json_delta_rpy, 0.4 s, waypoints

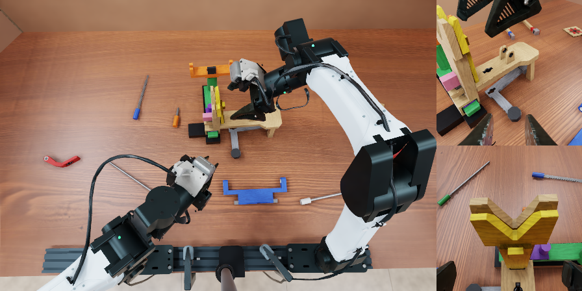R 369 -12 195, -8 80 -60, 100 5 -6, 82. L 213 48 190, 73 -58 -35, -63 -78 -2, 25. Camera 62 30 787, 31 0 -95, -1 -100 0

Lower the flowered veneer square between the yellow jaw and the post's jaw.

{"right": {"position": {"x": 31.0, "y": -151.8, "z": -32.4}, "rotation": {"roll": -26.9, "pitch": -2.9, "yaw": -4.4}, "grip": 0.88}}
